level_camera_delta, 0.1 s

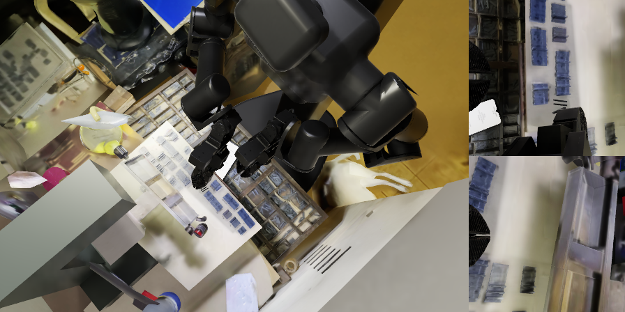R -105 1141 170, -37 74 -56, -83 1 55, 1. L 34 1142 211, -39 85 -35, -66 1 75, 7. Camera 1176, 1 98 22, 100 -1 0

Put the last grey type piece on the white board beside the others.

R500510498501500500499 L500500500500500500499
